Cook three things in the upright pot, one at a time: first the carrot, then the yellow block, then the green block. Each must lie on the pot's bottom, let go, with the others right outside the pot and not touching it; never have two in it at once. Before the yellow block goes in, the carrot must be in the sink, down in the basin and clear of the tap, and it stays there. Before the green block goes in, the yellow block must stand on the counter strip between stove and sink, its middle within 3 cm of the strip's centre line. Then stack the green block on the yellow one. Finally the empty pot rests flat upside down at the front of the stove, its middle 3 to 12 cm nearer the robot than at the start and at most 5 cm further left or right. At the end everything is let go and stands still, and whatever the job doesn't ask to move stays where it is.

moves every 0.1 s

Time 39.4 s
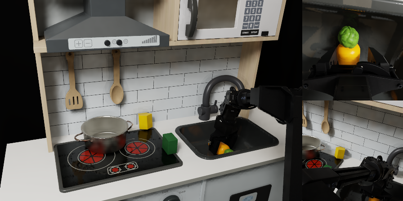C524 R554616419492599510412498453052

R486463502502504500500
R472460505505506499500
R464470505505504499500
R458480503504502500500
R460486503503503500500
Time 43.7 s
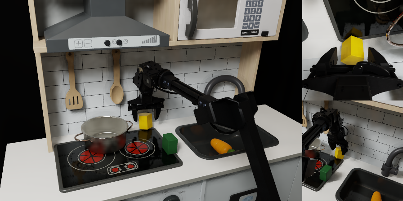C524 R499596428499595531401504483052

R501510504
R501509503
R502508503
R502506502
R502503502
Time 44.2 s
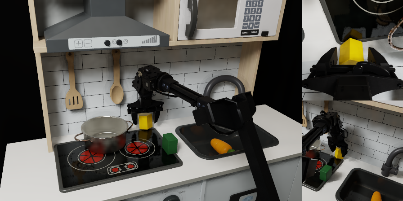C524 R499599429499595531402504483052

R502502502
R502502502
R502502502
R502502501
R502501501
hold
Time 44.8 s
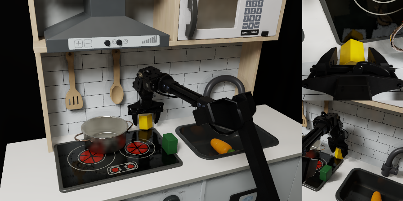C524 R499600429499595531401504483052

R501499501500500500460
R500499500500500501460
R500500500500500500461
R499500500500500500462
R500500500500500500462
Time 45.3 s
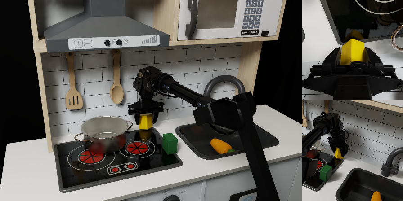C524 R500600429499595531401504483040

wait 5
R500488498506499504490
R500475496512498508490
R500466491514498510490
R499460489515498511490
R493453482517496511490
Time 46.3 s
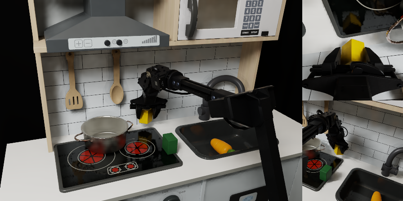C524 R500592428487587547402495481040

R487453475516494510490
R480464471511492505490
R472476468506491501490
R470484468503492500490
R479490477502494500490
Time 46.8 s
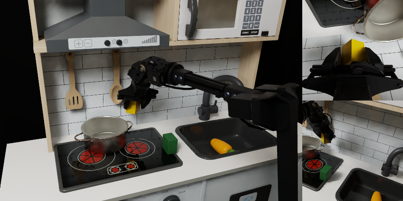C524 R490581416476579556405493470040

R475488482504494501490
R470487485506493502490
R466488484507492502490
R471491486505494502490
R476497491501494500490
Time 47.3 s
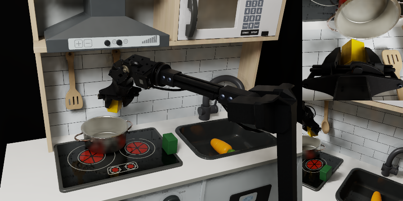C524 R479576410470575559408494462040

R481504495498495497490
R483509496496496496490
R486510495496496496490
R489505495497497497490
R494505496496497497490
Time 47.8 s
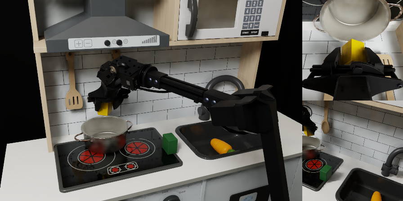C524 R473579410471578555409496459040

R496506496496498497490
R497508496495499496490
R497508497495498496490
R496507497495498496490
R497505497496499497490
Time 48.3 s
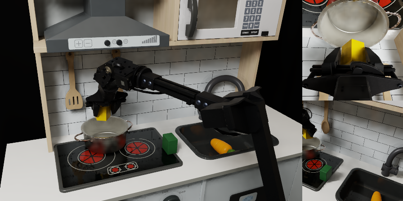C524 R473583409475584549409498458040

R498502498
R498499498
R499499498
R499499498
R499499498
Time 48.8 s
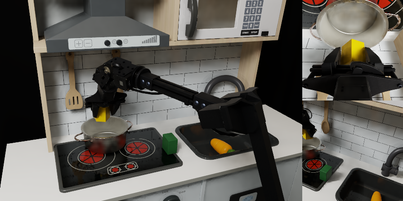C524 R472583409476585547410498457040

hold
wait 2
R501513500498500498490
R502524500496500497490
R502522501496500497490
R502520501
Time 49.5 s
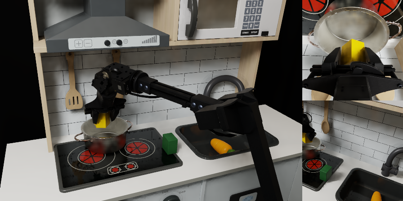C524 R472588408478587544410499457040

R502519502
R503517502500501500490
R503515502
R502512503499501499490
R501510502
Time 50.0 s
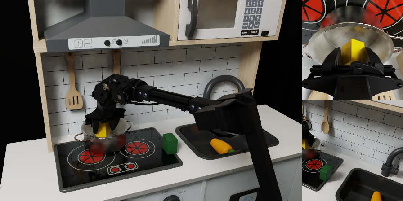C524 R472595408478588542411500455040

R502510502
R502509502
R502509503
R502509503
R502506502
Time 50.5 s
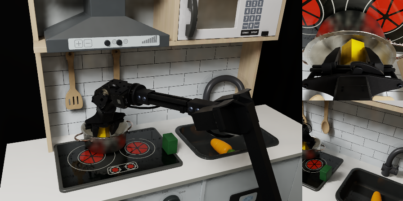C524 R472598408478588542411500455040

R502504502
R501502502
R502502503
R502502503
R502502503
R502501502
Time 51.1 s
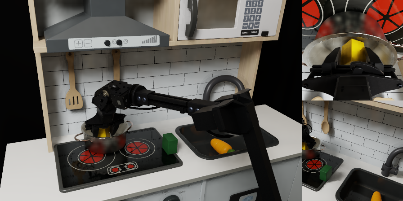C524 R472598408478588542411499455040

hold
hold
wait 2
R500500500501500500515
R500501500500500500515
R500500500500500500512
